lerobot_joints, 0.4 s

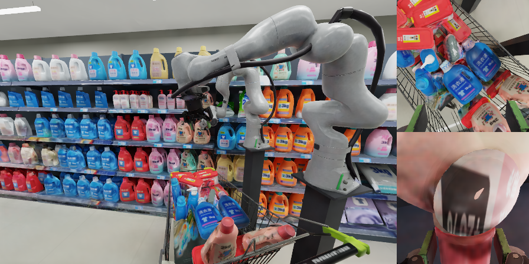R joints -4 13 -25 -149 -120 105 -13, 340 -718 1208, 7 -100 -2, 100 7 -1, 68. L joints 22 30 -49 -91 5 98 98, 544 33 1252, -34 -17 -93, -79 59 18, 88. Camera 734 706 1394, -24 -94 -23, -97 25 0
{"right_j1.pos": -4.3, "right_j2.pos": 12.6, "right_j3.pos": -25.5, "right_j4.pos": -149.4, "right_j5.pos": -120.3, "right_j6.pos": 105.2, "right_j7.pos": -13.2, "right_grip.pos": 77, "left_j1.pos": 21.7, "left_j2.pos": 30.4, "left_j3.pos": -49.1, "left_j4.pos": -91.5, "left_j5.pos": 5.5, "left_j6.pos": 98.4, "left_j7.pos": 98.4, "left_grip.pos": 100}

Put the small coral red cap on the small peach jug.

{"right_j1.pos": -4.7, "right_j2.pos": 11.3, "right_j3.pos": -25.4, "right_j4.pos": -149.6, "right_j5.pos": -120.4, "right_j6.pos": 106.9, "right_j7.pos": -14.5, "right_grip.pos": 33, "left_j1.pos": 21.7, "left_j2.pos": 30.4, "left_j3.pos": -49.1, "left_j4.pos": -91.5, "left_j5.pos": 5.5, "left_j6.pos": 98.4, "left_j7.pos": 98.4, "left_grip.pos": 100}
